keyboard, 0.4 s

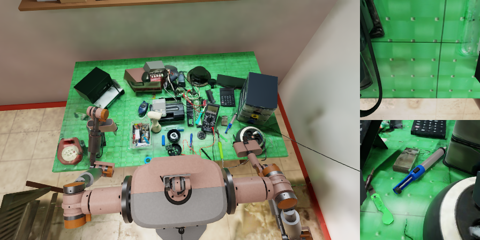R 381 1200 515, -11 46 88, 99 -4 14, 76. L -459 1186 525, 0 100 1, 100 0 8, 78. Camera 1353, 0 88 47, 100 0 0

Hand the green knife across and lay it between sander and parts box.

R> a20 f14 w14 k15 q12 l7 x8
